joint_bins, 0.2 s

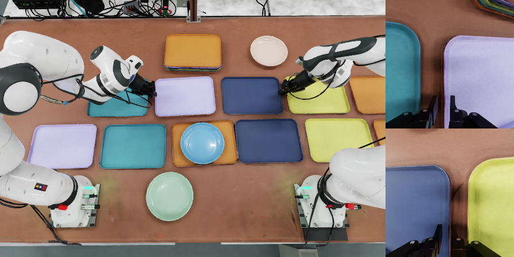R joints -34 24 36 -138 28 154 -28, 482 -431 25, -1 44 -90, 1 -90 -44, 17. L joints -14 22 -17 -132 -51 160 15, 465 214 39, 2 -44 -90, 6 -90 44, 21. Camera -102 10 1043, 36 1 -93, 0 -100 -1

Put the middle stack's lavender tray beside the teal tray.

125 119 129 128 130 118 128 64 128 134 126 131 126 132 130 63
